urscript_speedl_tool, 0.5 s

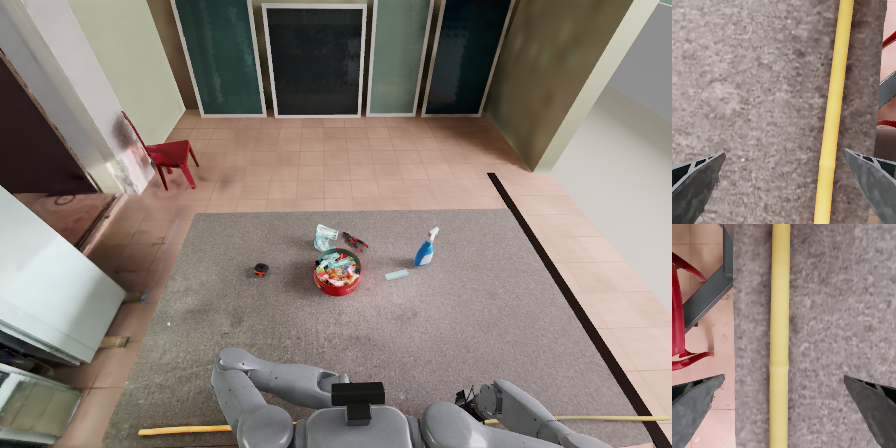R 462 1276 253, -21 98 0, -2 0 100, 82. L 68 1253 287, 27 96 8, 16 3 -99, 83. Camera 1326, 1 72 69, 100 -1 0

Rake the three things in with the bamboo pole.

speedl(in_tool([0.000, 0.000, 0.000, 0.00, 0.00, 0.00]), a=5) # right
rq_move(2) # right
speedl(in_tool([0.063, 0.059, 0.046, -0.09, -0.09, 0.15]), a=5) # left
rq_move(0) # left
